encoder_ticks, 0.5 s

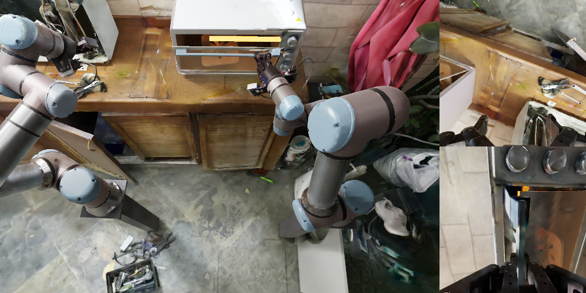R joints 110 -70 131 -229 -88 -86, 536 -135 274, 91 36 -20, -21 -1 -98, 13. L joints 62 -125 118 -112 -76 -47, 413 478 393, 54 -1 -84, -32 92 -22, 88. Camera -221 -18 1122, 39 2 -92, 4 -100 0
3295,1249,3534,-555,1042,1075,13,2753,630,3388,771,1182,1518,88

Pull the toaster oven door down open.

3302,1223,3559,-533,1038,1081,34,2720,651,3410,733,1199,1398,88
